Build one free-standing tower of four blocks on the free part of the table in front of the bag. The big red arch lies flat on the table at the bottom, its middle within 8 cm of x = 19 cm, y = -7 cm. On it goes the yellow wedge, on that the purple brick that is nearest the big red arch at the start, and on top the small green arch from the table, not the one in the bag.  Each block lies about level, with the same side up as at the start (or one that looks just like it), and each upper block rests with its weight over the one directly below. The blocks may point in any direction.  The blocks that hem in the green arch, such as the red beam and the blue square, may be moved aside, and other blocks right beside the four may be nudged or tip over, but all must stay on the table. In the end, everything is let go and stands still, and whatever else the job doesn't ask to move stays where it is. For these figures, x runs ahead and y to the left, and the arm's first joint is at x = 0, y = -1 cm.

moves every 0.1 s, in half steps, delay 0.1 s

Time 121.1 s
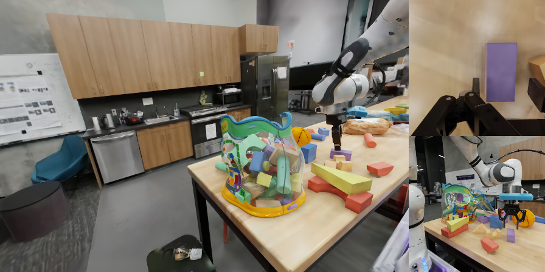C518 R650589428514598487436499423060e626462335

R499538509
R499536509
R499536509
R499532509
R501526508
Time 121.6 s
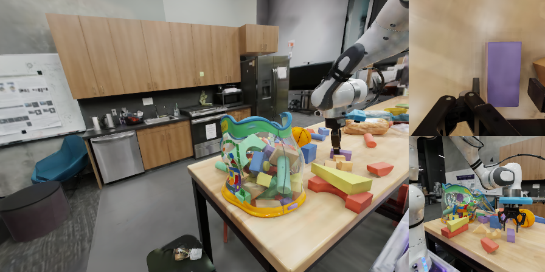C518 R650592428514598487436499423060e625463337

R501520508
R501516508
R501516508
R501516508
R501514506
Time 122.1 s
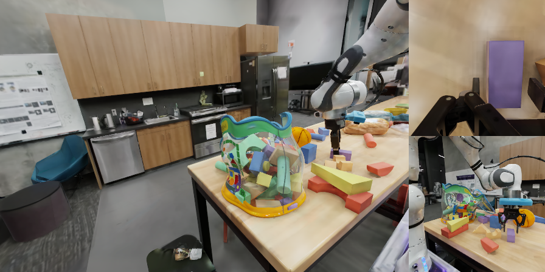C518 R650594428514598488436499423060e625463338

R502510504
R503504501
R503500501
hold
hold
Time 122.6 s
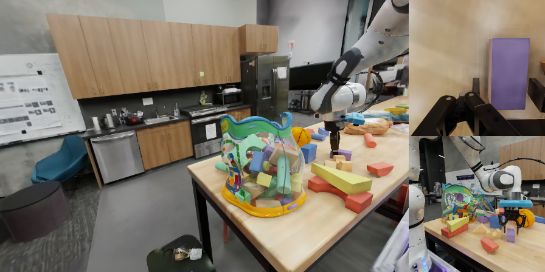C518 R650596429514598489437500422060e624463339

R502498499500500500460
R502498499500500500460
R502498499500500500460
R502498499500500500460
R500498500500500500463
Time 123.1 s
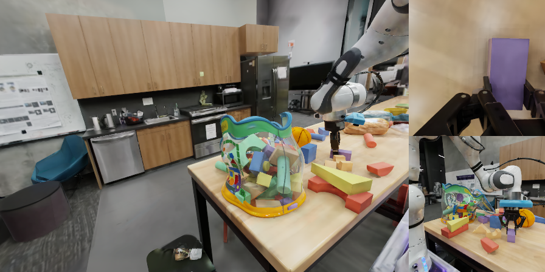C518 R650596429514598489437500423037e624463339

R500498500500500500463
R500498500500500500463
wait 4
R500468500
R499438498
R493400490498508501490
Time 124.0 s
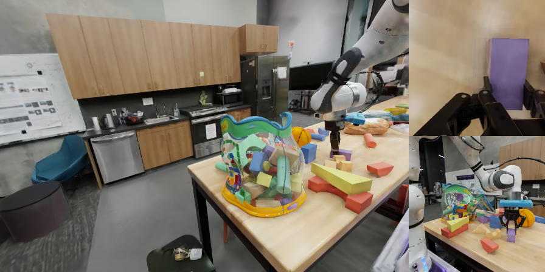C518 R650594429513599490437500423036e625463337

R489370481497518499490
R479362461497532497490
R468366446498544496490
R455388426498550494490
R447406412497554493490
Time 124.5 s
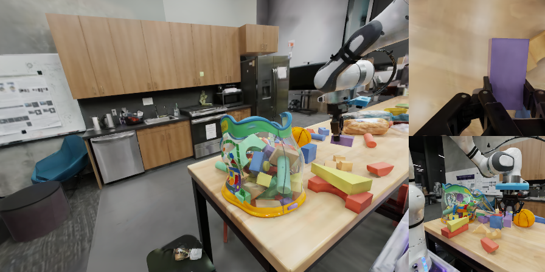C518 R645572424507599487423498436036e630460323

R445436404497552493490
R446458399497548493490
R456476408499540492490
R459488409499540492490
R458494407499542492490
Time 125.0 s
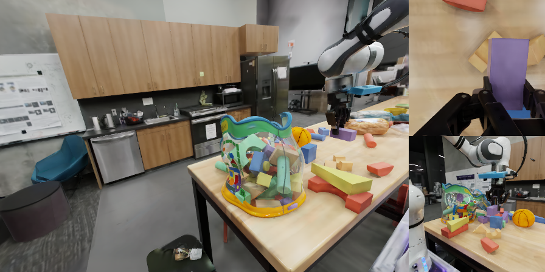C518 R635563412504599485410497457036e633460307

R460496413499540492490
R457496410498540494490
R451496408498542494490
R453498411498540496490
R450498410498542496490
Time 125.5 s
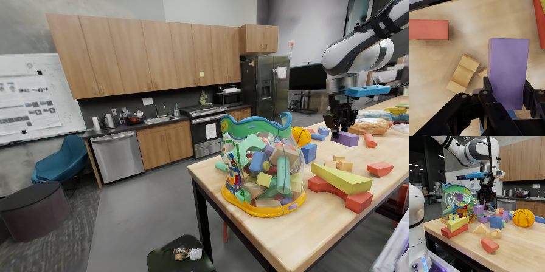C518 R625563397502599483402499481036e635462293

R450498408499544498490
R454498413499540498490
R453498411498542496490
R451498408498544496490
R456498412498542496490
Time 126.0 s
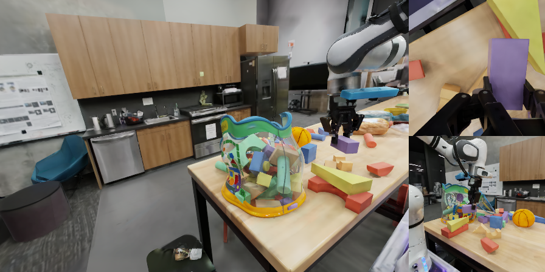C518 R615562384497598483400498505036e636466280

R460516417498532496490
R468530425498524496490
R471538434498518496490
R476538445498514496490
R484536463501512497490
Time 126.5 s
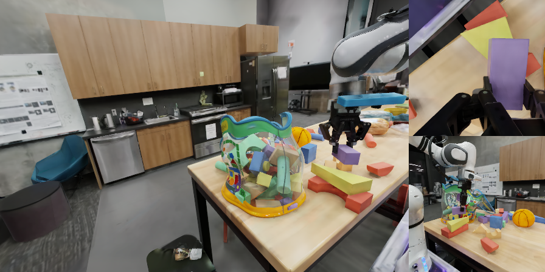C518 R608567371496598482401499517036e637472270

R489534481503508497490
R493532490502506499490
R495528493501506497490
R496526495501506497490
R496524495501506497490
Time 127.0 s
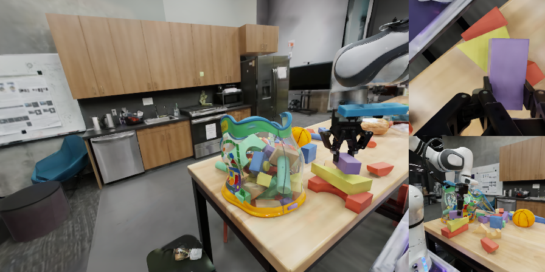C518 R607571369496598483402499518036e637473268

R497524497
R497524497
R497518497
R497512497
R496508500497506497490
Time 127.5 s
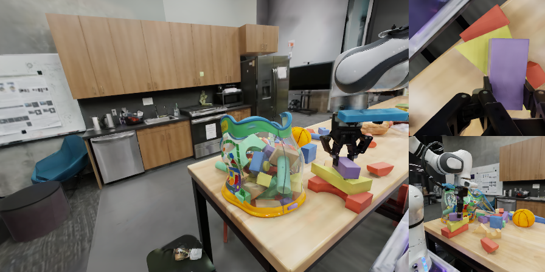C518 R607575369495599484402498519036e637473268

R496506500497506497490
R496506500
R496504500
R496504500
R496502502
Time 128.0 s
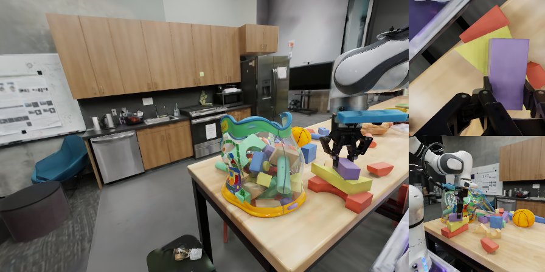C518 R607576369496598483402499520036e637473269

hold
R496498502
R498496501
R498494501
R500496500
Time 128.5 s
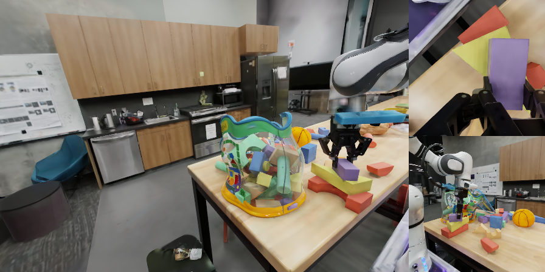C518 R606576369496598483402500521036e637472270

R500496500
hold
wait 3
R501502497500498500526
R501504497500498500526
R501504497500498500526
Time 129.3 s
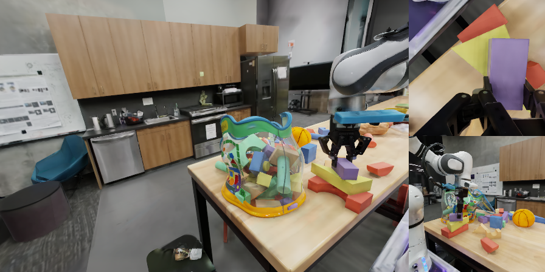C518 R606576369496598483402500521044e637472270

R501504497500500500518
R501502497500500500509
R501498497
R502472499
R503444501
